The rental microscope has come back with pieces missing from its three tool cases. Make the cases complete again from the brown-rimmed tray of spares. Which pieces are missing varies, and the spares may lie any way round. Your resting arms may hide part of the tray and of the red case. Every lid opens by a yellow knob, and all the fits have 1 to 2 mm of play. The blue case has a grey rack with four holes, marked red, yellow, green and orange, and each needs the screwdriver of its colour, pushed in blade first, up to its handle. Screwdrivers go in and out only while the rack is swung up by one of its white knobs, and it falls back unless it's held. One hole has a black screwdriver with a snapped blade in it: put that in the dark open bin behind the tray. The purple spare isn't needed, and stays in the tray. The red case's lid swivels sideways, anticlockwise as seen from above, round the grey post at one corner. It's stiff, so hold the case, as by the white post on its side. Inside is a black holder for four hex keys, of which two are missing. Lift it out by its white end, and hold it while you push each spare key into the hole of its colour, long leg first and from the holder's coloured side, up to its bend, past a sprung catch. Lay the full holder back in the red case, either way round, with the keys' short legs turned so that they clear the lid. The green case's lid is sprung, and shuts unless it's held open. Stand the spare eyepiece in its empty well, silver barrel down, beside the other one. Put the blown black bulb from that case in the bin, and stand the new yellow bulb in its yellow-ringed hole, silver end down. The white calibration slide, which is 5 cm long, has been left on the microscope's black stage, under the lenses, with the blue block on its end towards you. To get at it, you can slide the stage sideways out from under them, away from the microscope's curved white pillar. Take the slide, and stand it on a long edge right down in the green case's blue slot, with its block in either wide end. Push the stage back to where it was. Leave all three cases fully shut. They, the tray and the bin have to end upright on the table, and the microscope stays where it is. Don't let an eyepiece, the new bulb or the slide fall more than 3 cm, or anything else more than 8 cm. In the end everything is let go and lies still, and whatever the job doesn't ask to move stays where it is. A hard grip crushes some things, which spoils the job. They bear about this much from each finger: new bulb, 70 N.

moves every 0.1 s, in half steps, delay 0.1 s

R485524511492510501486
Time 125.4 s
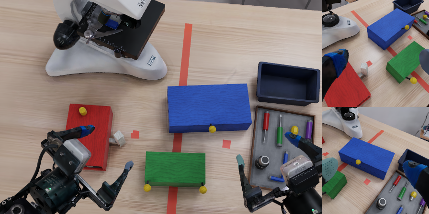C570 R546672295460528587589490544093e566638199 L479673295563535569574499433093e432636210

R470548521484520501486
R466540521488516503492
R466536523490518503484
R466548527486524501485
R466538523488518503492
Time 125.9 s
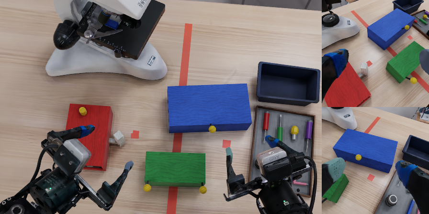C570 R541682299474539588595494531070e558644201 L479673295563535569574499433093e432636210

R468536525488516505485
R472540525488518501485
R468540523488518503491
R477518516494510503500
R483514514496508500485
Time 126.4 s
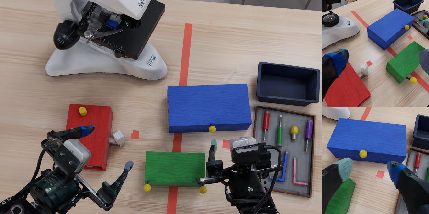C570 R534693303486549586599499517051e548651207 L479673295563535569574499433093e432636210

R487518511494508499486e498510518
R483522510494508501492e502510520
R487516511496506500500
R493514509496504500500
R491510509496504500500
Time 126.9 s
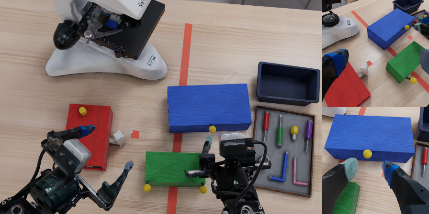C570 R531697306492553585600500510037e546653210 L479673295563535569574499433093e432636210

R491510507496504500500
R491510507498504500500e511506515
R493510507498504498500e518506516
R498506504
hold
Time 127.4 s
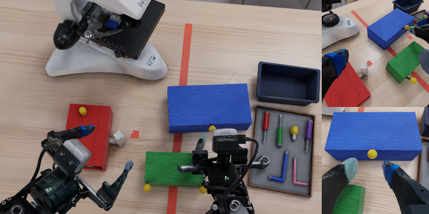C570 R528700307495555583600501506037e545654213 L479673295563535569574499433093e432636210

hold
hold
hold
hold
hold
hold
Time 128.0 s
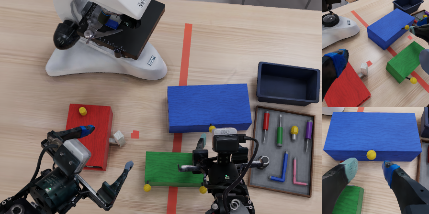C570 R529700307495555583600500506037e546655214 L479673295563535569574499433093e432636210

hold
R501510510500500500494
R502516518500500500494
R502514522
R500508522
R500504518e512504519
R497502516e514504519
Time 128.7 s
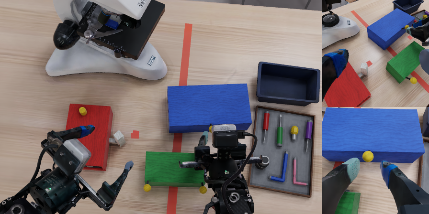C570 R529704310495556582600500506031e546656218 L479673295563535569574499433093e432636210

R499502516
R501504516
R499506516
R497502510
R497498506
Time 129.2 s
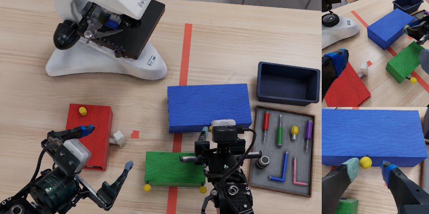C570 R530706313496556583600499506031e548657221 L479673295563535569574499433093e432636210

R494496503502500502476
R494496503502500502476
R496496502502502502488e506500503
R500496502502502502493
R500498502502500502493
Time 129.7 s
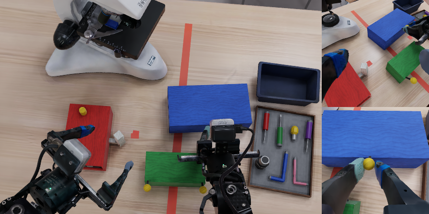C570 R529705313495556583600500506016e548657222 L479673295563535569574499433093e432636210

R500498502500500500493
hold
hold
hold
hold
R499468516
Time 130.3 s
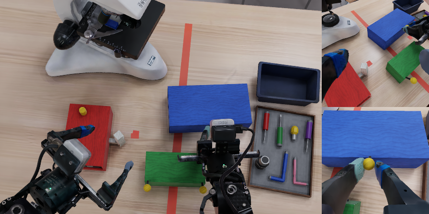C570 R529706313495556583600500506015e548657222 L479673295563535569574499433093e432636210

R499436534
R499420558
R498426570506500499490
R497442577
R495454577
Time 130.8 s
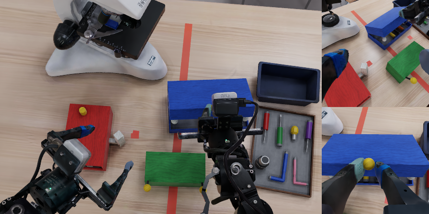C570 R529693324495556582600501506015e549658229 L479673295563535569574499433093e432636210

R497472556
R497484558e503496560
R496486569e502492570
R495490559
R497500558
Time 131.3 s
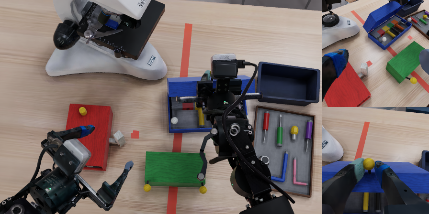C570 R528687339495555583600501506015e549657244 L479673295563535569574499433093e432636210

R495506561
R497510555
R497506532
R496508524e505488530
R496512524e505486530
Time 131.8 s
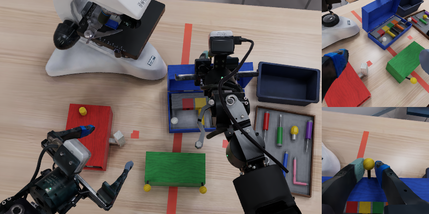C570 R528688351495555583600500505015e546654255 L479673295563535569574499433093e432636210

R496514524
R498512520
R497510514
R497510512
R495510512
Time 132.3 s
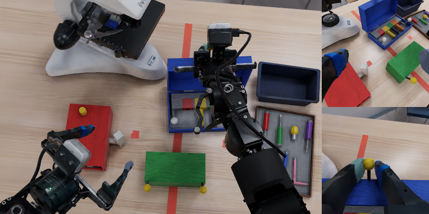C570 R527690356495555583600500505015e546652261 L479673295563535569574499433093e432636210

R497510512
R497510512e504488520
R497506506e507492513
R496502502
R498502498500500500520
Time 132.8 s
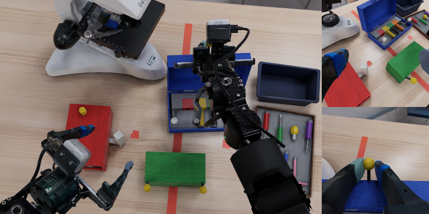C570 R527691359495556583600500505015e545649265 L479673295563535569574499433093e432636210

R496502498500500500520
R496502498500500500515
R496502498
R496502498
R498502498
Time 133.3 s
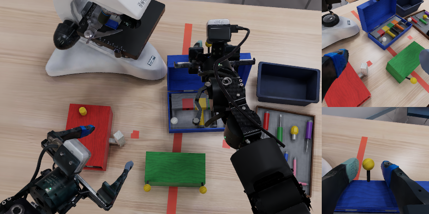C570 R527691359496555583600500505034e546650264 L479673295563535569574499433093e431637211

R498502498
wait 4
R504482476498500500500 L524498496492512503493
R510466453496500498500 L550498493485524507493
R533476441488504499500 L562490494486530505489
R555498437476508500500 L558488495488530505492e471512559
R552504453480508500500 L540492496490522505495e474506551
R552504457482508500500 L538494497492520505492
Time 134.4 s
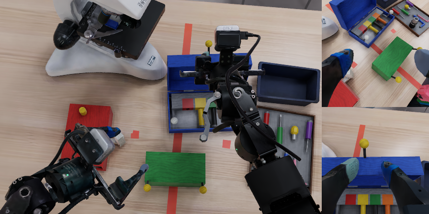C570 R531686348497564577600502502034e553652257 L489674293572546551560493421080e428640219

R556510449476510500500 L546496496488522505492
R552508457480510500500 L540494496490520505500
R553514459480508500500 L540492496492520505492
R552526451476508502500 L546496494488524505493e502518564
R548526457480508500500 L540494496490520503500e503514560
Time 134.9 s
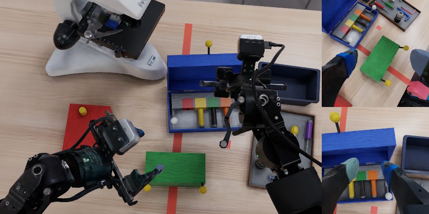C570 R542689337500576565600503496034e560652253 L499673292577554533546487412067e427644231

R547534460482508500495 L534498499491518507492
R546542458478508500495 L538500497487520507492
R546542458478508500500 L540494500490518503495
R545546460480508500500 L538496501490518505492
R544552458480508500500 L542496496488520505492
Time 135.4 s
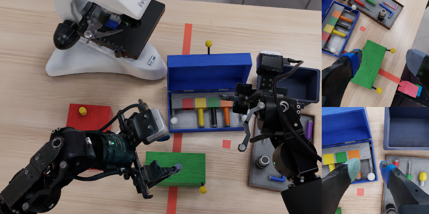C570 R551697328503585552599503489030e564652249 L508673290578561514531480407056e431649245

R542554458480506500500 L540494498490520503495
R542554458480506500500 L540496496488520505492
R544554458480508500500 L540498496489520507493
R545552460482508500500 L540496498488520505500
R530530475490504501500 L522498500494510503500e511492537
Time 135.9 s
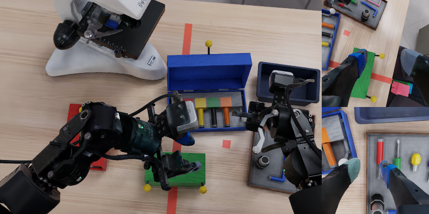C570 R560709319505593537599501483030e565652247 L518672289576565493516471405044e439652258

R515510489 L526498500492512503492e514488543
R506500497 L532500493489518507492
R504500500 L536498499490518505495
R506500499 L522498500494510503500
R504500500 L514502499494508503492e509484531
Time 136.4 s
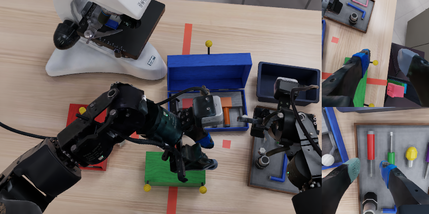C570 R562712317505594534598501482030e566651246 L525671288572566479505464407036e446650268

R504500500 L516500497494510503493e509482533
L516500501496510504500
L516500501496508504500
L518498496494510503500
L516498497494510503500
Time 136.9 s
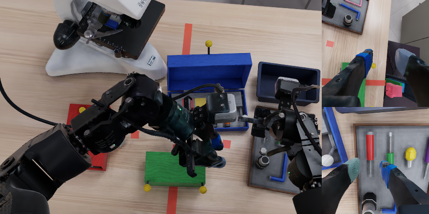C570 R563712317505594534598501482030e566651246 L529671287569566471499460408030e449648273

L514500499496508502500e510484525
L508500499e502486518
hold
hold
hold
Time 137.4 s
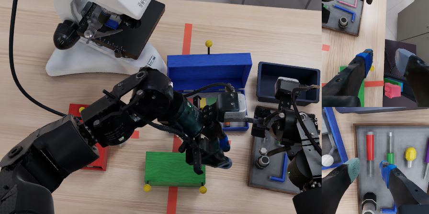C570 R563712317505594534598501482030e566651247 L531671287567566466496458409030e452646277

R500512502500494500493
R499524506500488500493
R498528504498488500500
R495520509500490500500
R493516509502492500500
R493510507
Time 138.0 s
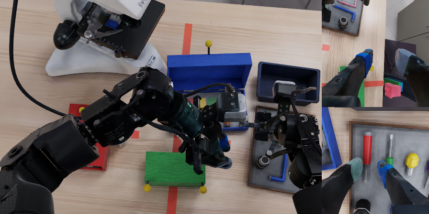C570 R564717317503594534600501490023e565651248 L531671287567566466495458409030e452646277

R492510505
R495510507
R495512507500496500500
R495512507
R495506507
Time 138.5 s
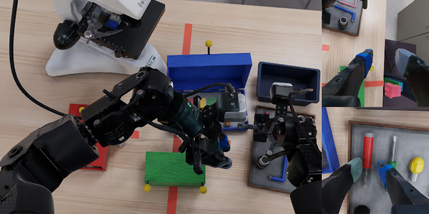C570 R563720318502594535600501492023e565651249 L531671287567566466495458409030e452646277

R494504503
R494502501500498500483
R494502501500498500483
R496502498498498500492
R496502498498498500495
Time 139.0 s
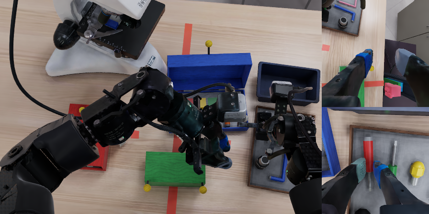C570 R563720319502593536600501492011e564651250 L531671287567566466495458409030e452646277

R496502500500500500495
R496502498500500500495
R496502498
R496502498
R496502498
hold
R496502498
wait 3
R500474498502500500490 L515516493
R502448498504502500490 L531532485
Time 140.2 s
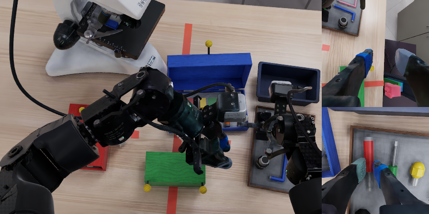C570 R563720318502594535600501493011e564651249 L531671287567566466496458409030e452646277

R504442496518502498490 L525524484
R507452491528502497490 L509510489
R498468476530502497490
R495474470532502499490
R491476469532500499490
